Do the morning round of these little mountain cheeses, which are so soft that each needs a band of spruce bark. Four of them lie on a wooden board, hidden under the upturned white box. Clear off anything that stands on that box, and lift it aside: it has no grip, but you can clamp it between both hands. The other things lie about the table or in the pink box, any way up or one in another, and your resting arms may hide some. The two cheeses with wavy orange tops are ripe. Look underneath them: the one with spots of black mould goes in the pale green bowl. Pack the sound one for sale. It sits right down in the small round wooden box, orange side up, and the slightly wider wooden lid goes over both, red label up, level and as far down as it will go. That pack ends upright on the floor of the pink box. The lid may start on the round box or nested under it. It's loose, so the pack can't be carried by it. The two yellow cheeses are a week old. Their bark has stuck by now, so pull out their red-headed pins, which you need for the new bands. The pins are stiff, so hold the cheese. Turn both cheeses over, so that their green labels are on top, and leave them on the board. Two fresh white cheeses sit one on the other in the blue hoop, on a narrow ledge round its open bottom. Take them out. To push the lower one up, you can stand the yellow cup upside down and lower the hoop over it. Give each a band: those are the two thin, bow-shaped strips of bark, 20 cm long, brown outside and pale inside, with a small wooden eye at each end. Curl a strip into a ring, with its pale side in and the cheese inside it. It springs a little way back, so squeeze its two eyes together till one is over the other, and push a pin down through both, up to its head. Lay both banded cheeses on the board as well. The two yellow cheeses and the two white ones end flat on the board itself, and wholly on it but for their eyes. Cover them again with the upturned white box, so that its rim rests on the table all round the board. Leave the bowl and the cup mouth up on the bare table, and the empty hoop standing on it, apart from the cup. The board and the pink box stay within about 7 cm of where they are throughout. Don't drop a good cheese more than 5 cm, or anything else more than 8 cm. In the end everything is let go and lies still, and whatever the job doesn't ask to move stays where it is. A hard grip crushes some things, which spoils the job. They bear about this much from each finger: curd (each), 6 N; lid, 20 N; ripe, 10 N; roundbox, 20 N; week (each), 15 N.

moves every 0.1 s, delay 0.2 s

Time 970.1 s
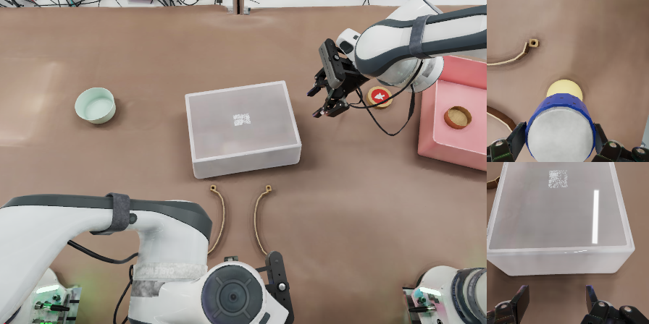C568 R545691366451587491483500599064e626562290 L493686243500600500514500401073e395553249

L505507500
L505507500
L505507500
L505507499
L505506499
L504504499
L504502500
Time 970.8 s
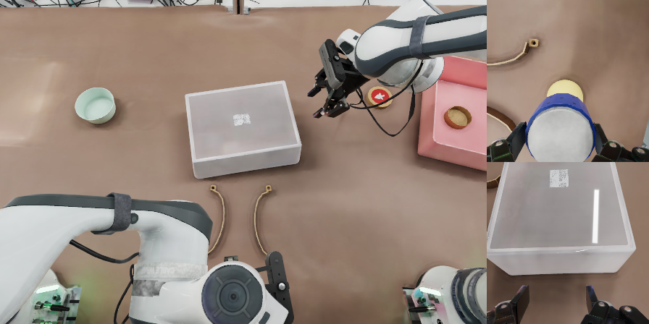C568 R546690366451587491483500599064e626562290 L493687243500600500514500401073e396553249

L505501500
L505500500
L505501500
L505501500
L505501500
L504501500
L504501500
L504500500
L504500500
L504500500
L504500500
L504500500
L504500500
L504500500
L503501500
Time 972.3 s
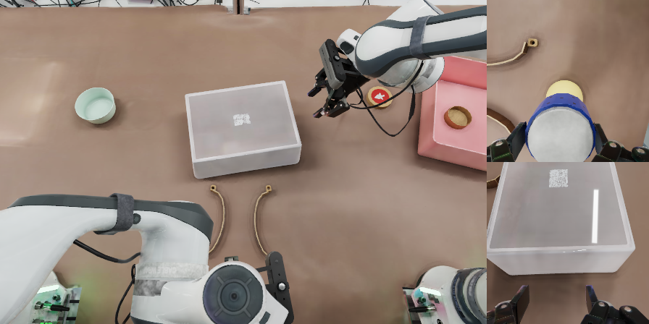C568 R546690366451587492483500599064e626562290 L493687243500600500514500401073e396554249

hold
hold
hold
L500503500
